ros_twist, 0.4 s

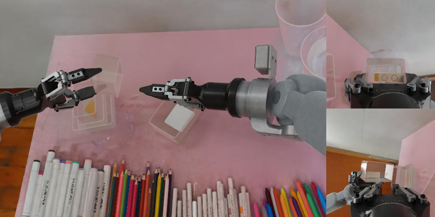R 484 31 146, 17 96 -21, 16 -24 -96, 21. L 505 123 160, 45 -87 -21, -8 -27 96, 87. Camera 145 -205 871, 37 25 -89, 10 -97 -23

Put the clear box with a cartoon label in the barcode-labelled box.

right_twist: {linear: {x: 0.013, y: 0.056, z: -0.006}, angular: {x: 0.31, y: 0.19, z: -0.13}}
right_gripper: {position: 0.021}
left_twist: {linear: {x: -0.018, y: 0.014, z: 0.022}, angular: {x: -0.32, y: 0.08, z: 0.10}}
left_gripper: {position: 0.079}
